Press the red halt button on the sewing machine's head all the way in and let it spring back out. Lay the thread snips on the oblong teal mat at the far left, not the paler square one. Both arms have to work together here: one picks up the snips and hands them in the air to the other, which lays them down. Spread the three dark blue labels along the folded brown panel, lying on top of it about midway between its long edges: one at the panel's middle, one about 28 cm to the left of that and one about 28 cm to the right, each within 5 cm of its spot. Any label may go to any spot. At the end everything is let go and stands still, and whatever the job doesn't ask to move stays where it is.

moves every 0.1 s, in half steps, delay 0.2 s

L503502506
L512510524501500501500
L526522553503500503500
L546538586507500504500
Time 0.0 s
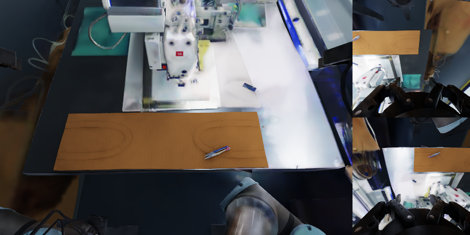C562 R592581332499588548400500499088 L409579328499587549400499500087

L570556616510500507500
L595574642513500507500
L621592658517498509500
L647610664518498507500
L671624660521498507500
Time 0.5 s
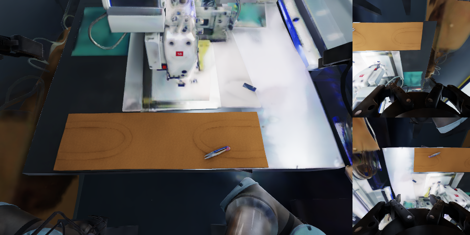C562 R592581332499588548400500499088 L418586344497584553400496500087

L638600620517500506500
L651608608520500503500
L664616592523500503500
L685630583527500502500
L699640569530500499500
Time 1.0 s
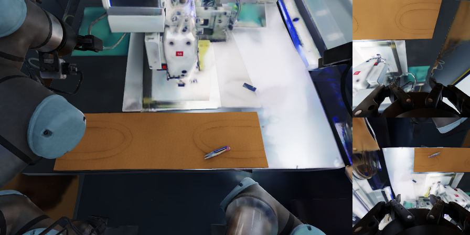C562 R592581332499588548400500499088 L440602365494578562400493499087

L701644548531500498500
L695640527531502495500
L680632505530502494500
L660620488528502492500
L638604476524502491500
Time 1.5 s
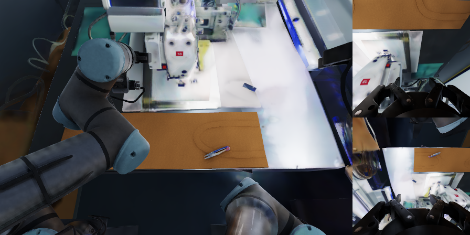C562 R592581332499588548400500499088 L470623374494568573400494498087

L614588471521502491500
L588570471517502492500
L563550476513502493500
L539534482507500496500
L521520488
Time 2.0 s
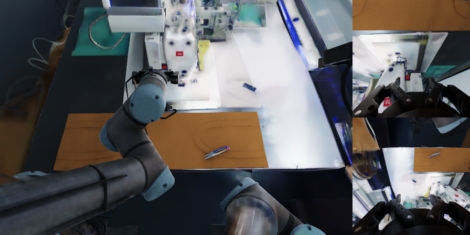C562 R592581332499588548400500499088 L488636371498559581400499498087

L510512493
L504506496
L501504499
hold
hold
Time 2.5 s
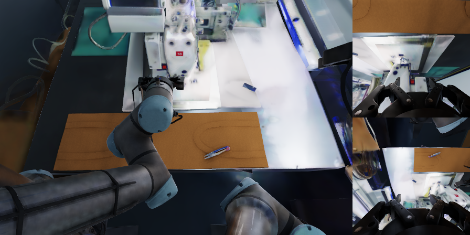C562 R592581332499588548400500499088 L491638369499558582400500498087

hold
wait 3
L501502507500500500460
L503504514500500500460
L502504520500500500460
L502504526
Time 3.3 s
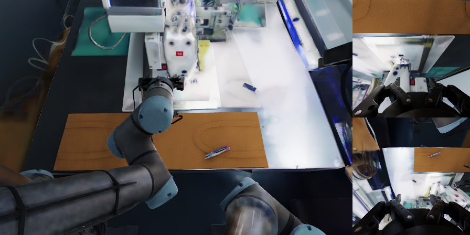C562 R592581332499588548400500499088 L491639369498558582400500498087

L502502526501500499460
L504502524501500499460
L502500520501500499460
L504498518500500500460
L502498517500500500468
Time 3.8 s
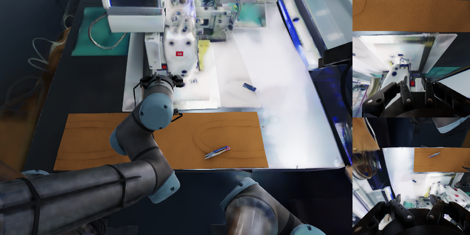C562 R592581332499588548400500499088 L491640373498558582400500498031

L502498517500500500484
L502498517500500500492
L501496516501500499493
L501496516
L501496513
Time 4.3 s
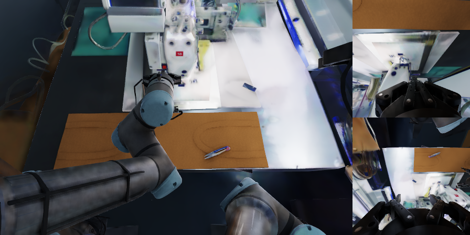C562 R592581332499588548400500499088 L491641375498558582400499498000

L501496513
L503496511
L503496511
L503496511
L503496511
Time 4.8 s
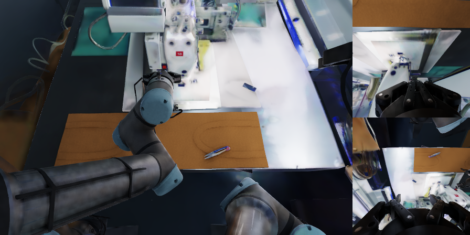C562 R592581332499588548400500499088 L491641376498557582400500498000

L503496511
L501496510
L501496510
L501496510
L500496508
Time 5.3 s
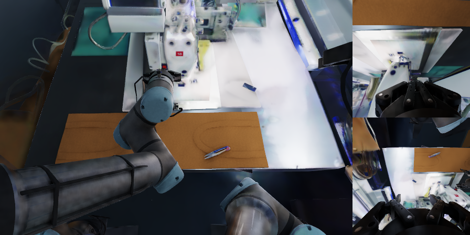C562 R592581332499588548400500499088 L491641377498557582400500498000

L501496507
L501496507
L501496507
L503496506
L503496506
L503496506
L500500500
L500500500
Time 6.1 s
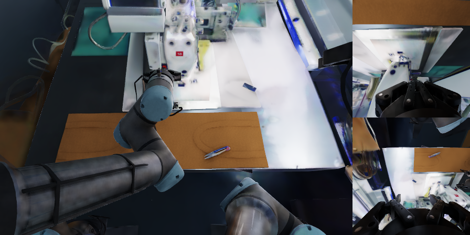C562 R592581332499588548400500499088 L491641377499557582400500498000

hold
hold
hold
hold
L501498496
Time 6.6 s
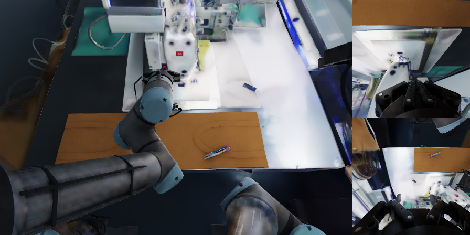C562 R592581332499588548400500499088 L491641377499557582400500498000

L500498492
L500488483
L500480477
L499472470
L498468469
L499472473
L498480480
L499490487
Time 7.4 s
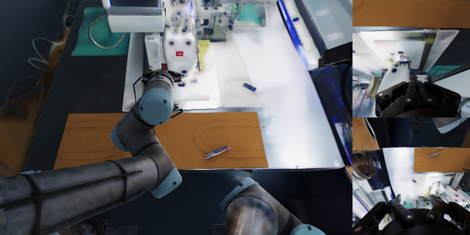C562 R592581332499588548400500499088 L491637374499557582400500498000

L499496493
L499498496
L499500496
hold
hold
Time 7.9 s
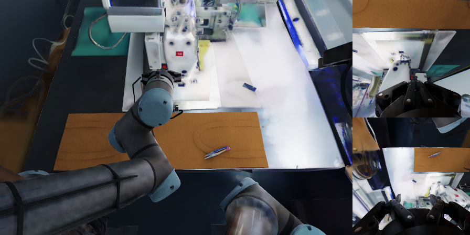C562 R592581332499588548400500499088 L491635372499557582400500498000

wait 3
L500506506
L501510510
L503514514
L503516514
L504514516
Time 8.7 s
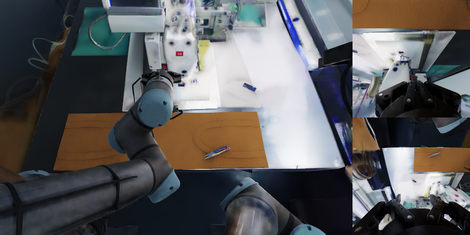C562 R592581332499588548400500499088 L491636372499557582400500498000

L505510514
L505510514
L504508513
L504508513
L504508513
